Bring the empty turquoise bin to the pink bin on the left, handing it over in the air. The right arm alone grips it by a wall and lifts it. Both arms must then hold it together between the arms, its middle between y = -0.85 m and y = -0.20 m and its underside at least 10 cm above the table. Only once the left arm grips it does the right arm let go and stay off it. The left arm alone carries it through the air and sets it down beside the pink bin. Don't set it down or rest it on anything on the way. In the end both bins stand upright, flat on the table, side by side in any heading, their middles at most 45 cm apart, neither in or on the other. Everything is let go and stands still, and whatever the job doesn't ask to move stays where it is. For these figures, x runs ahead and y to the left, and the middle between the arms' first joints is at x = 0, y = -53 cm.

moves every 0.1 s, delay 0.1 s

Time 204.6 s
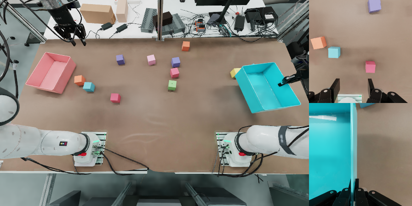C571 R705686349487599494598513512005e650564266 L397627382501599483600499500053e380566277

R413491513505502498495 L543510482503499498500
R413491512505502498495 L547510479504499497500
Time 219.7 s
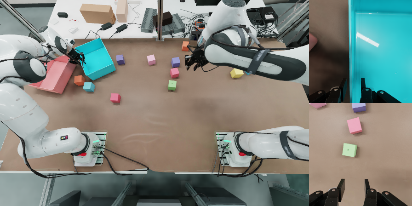C571 R551652359489599500599511499039e629564263 L340717421510599506587488547029e362593317

L500504496
L499503498
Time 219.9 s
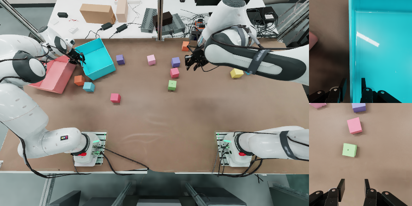C571 R551652359489599500599511499039e629564263 L340718420511599505587488547030e362593316

L499502501
L498501502
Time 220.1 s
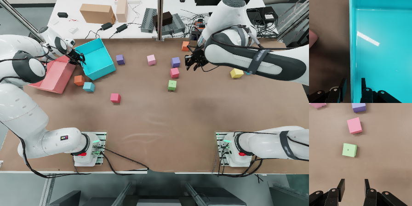C571 R551652359489599500599511499039e629564263 L340718419511599505588488547030e362593316

L498501502
L499501502
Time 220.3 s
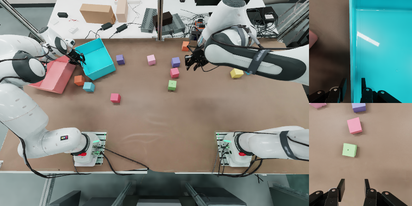C571 R551652359489599500599511499039e629564263 L340718419511599505588488547030e362593316

L498494501
L498487500
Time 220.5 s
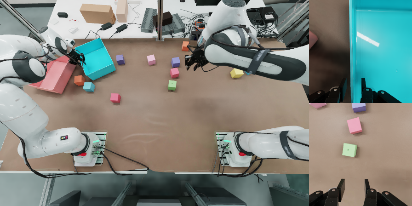C571 R551652359489599500599511499039e629564263 L340718419510599506588488547030e362592316

L496467499
L494449497
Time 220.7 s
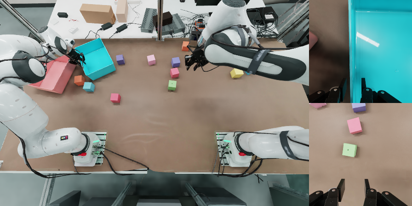C571 R551652359489599500599511499039e629564263 L340717420510599506588488547030e362592316

L492435494
L490428492
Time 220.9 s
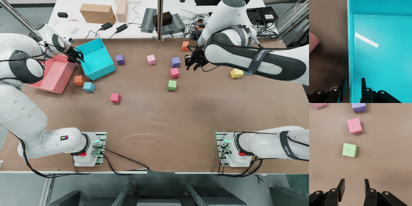C571 R551652359489599500599511499039e629564263 L340710420511599507588487546030e362589313

L489440492
L489456493
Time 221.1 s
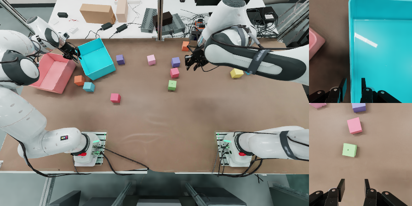C571 R551652359489599500599511499039e629564263 L340699420511599507588487546030e363585309

L490478495497499501500
L491494497497499502500
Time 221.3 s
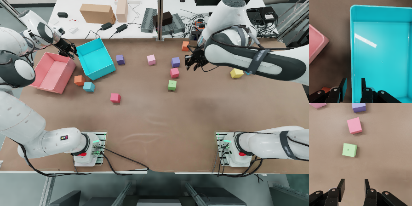C571 R551652359489599500599511499039e629564263 L339690419512599508588486546030e364582306

L492502498497499502500
L492504499497499502500
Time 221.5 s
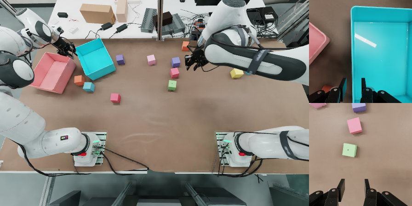C571 R551652359489599500599511499039e629564263 L339690418512599508588486546030e364582305

L492504499497499502500
L492504499497499502500
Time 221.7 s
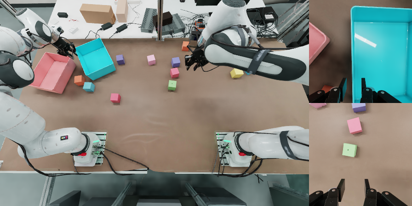C571 R551652359489599500599511499039e629564263 L339690418512599508588486546030e364582305

L493503501497499502500
L494502503
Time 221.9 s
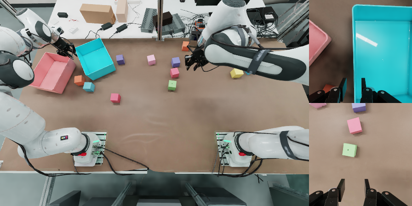C571 R551652359489599500599511499039e629564263 L338690417511599506588488546030e364582305

L496502504
L498501505
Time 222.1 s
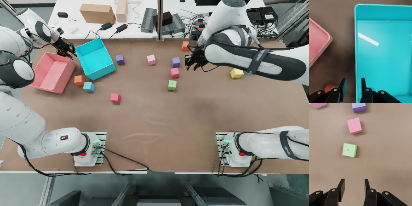C571 R551652359489599500599511499039e629564263 L337691417510599505588489546030e364582306

L499501503
hold
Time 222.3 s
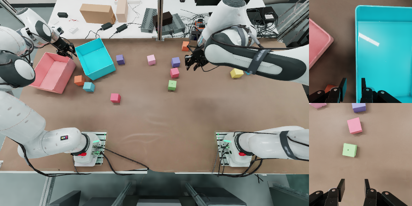C571 R551652359489599500599511499039e629564263 L337691418510599505588489547030e363583307

hold
hold
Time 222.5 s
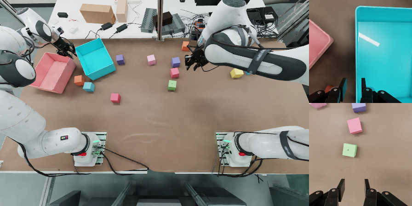C571 R551652359489599500599511499039e629564263 L337691418510599505588489547030e363583307

hold
hold
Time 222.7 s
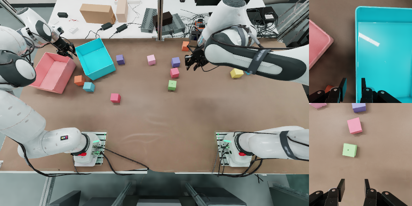C571 R551652359489599500599511499039e629564263 L337691418510599505588489547030e363583307

hold
hold
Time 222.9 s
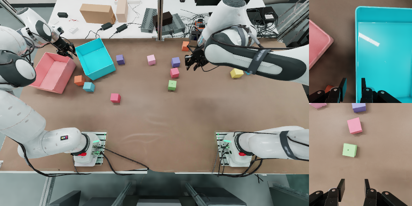C571 R551652359489599500599511499039e629564263 L337691418510599505588489547030e363583307

hold
hold
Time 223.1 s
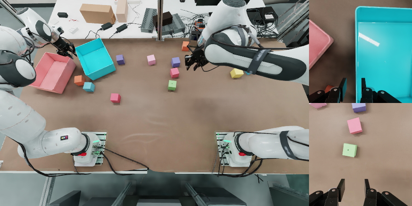C571 R551652359489599500599511499039e629564263 L337691418510599505588489547030e363583307

hold
hold
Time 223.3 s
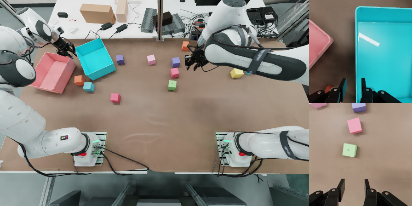C571 R551652359489599500599511499039e629564263 L337691418510599505588489547030e363583307

hold
hold
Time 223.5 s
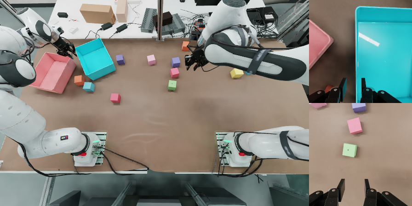C571 R551652359489599500599511499039e629564263 L337691418510599505588489547030e363583307

hold
hold
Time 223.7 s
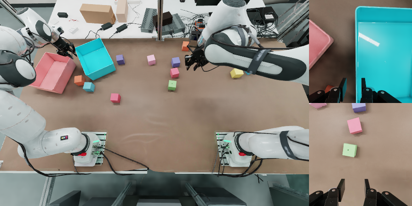C571 R551652359489599500599511499039e629564263 L337691418510599505588489547030e363583307

done
